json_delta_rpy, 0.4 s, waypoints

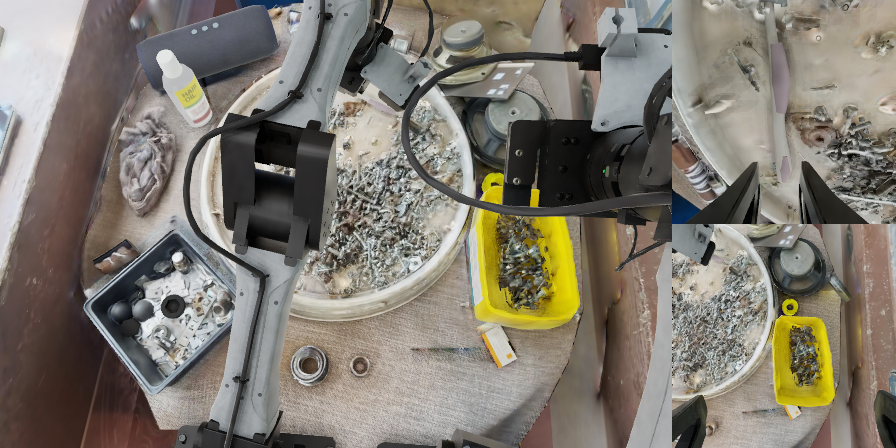R 271 -170 317, 47 0 -88, 1 -100 1, 98. L 531 31 72, 20 -3 -98, -86 47 -19, 26. Camera 58 1 718, 35 6 -93, 8 -100 -4

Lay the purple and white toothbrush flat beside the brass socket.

{"right": {"position": {"x": 0.1, "y": 0.2, "z": 0.2}, "rotation": {"roll": 0.0, "pitch": -0.1, "yaw": 0.1}}, "left": {"position": {"x": 5.5, "y": -12.2, "z": -25.7}, "rotation": {"roll": -0.1, "pitch": 0.9, "yaw": -0.2}, "grip": 0.25}}
